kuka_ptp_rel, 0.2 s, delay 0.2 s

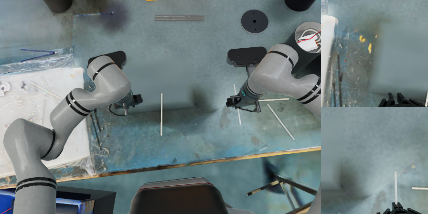R joints 48 76 -113 -90 -107 -100 226, 324 -242 43, -1 0 -100, -1 -100 0, 3. L joints -69 -99 109 75 123 106 -244, 366 104 50, 7 2 -100, 13 -99 -1, 15. Camera 148 -18 840, 24 3 -97, -10 -99 -6

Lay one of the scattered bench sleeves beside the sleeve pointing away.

R: PTP_REL {A1 2.75, A2 2.31, A3 -0.42, A4 1.23, A5 -0.17, A6 -0.97, A7 2.57}
R: GRIP(0.0)
L: PTP_REL {A1 2.01, A2 2.32, A3 -0.66, A4 0.15, A5 0.56, A6 -0.16, A7 -0.06}
